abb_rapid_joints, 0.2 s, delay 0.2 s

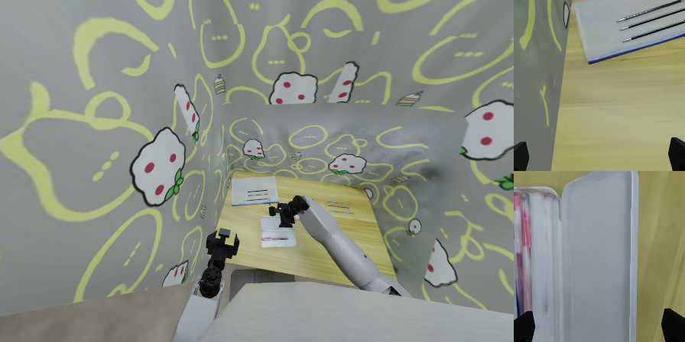R joints 0 -24 29 98 43 -26 76, 405 -80 100, -4 36 -93, 100 1 -4, 80. L joints -47 11 -6 -126 -4 26 -3, 309 194 193, 80 -6 -59, -18 -97 -15, 89. Torso joints -135. Base. Camera 160 62 910, 58 -2 -82, -2 -100 1
T_ROB_R: MoveAbsJ [-0.4,-24.4,29.4,97.8,43.2,-26.3,76.4], vmax, fine, tool0;
T_ROB_R: g_MoveTo 80.4;
T_ROB_L: MoveAbsJ [-46.7,10.9,-6.3,-126.1,-4.3,25.5,-3.3], vmax, fine, tool0;
T_ROB_L: g_MoveTo 89.0;
Set_torso [-135.0];
Set_base [0.0,0.0,0.0];

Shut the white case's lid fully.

T_ROB_R: MoveAbsJ [-0.8,-22.6,30.0,91.5,42.9,-23.4,73.6], vmax, fine, tool0;
T_ROB_R: g_MoveTo 80.9;
Set_base [-0.1,-0.1,0.0];
